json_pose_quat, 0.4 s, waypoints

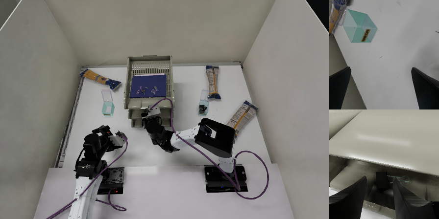R 290 88 144, 94 32 -10, 31 -94 -13, 36. L 208 294 89, 86 -22 -46, -51 -42 -75, 85. Camera -169 -6 968, 50 0 -86, -2 -100 -1
{"right": {"position": [0.290, 0.088, 0.144], "rotation": [0.154, -0.736, -0.074, -0.655], "gripper": 0.036}, "left": {"position": [0.208, 0.294, 0.089], "rotation": [0.194, -0.692, 0.504, -0.480], "gripper": 0.085}}

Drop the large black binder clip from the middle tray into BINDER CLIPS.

{"right": {"position": [0.289, 0.087, 0.130], "rotation": [0.148, -0.743, -0.088, -0.647], "gripper": 0.031}, "left": {"position": [0.208, 0.293, 0.089], "rotation": [0.193, -0.691, 0.504, -0.481]}}
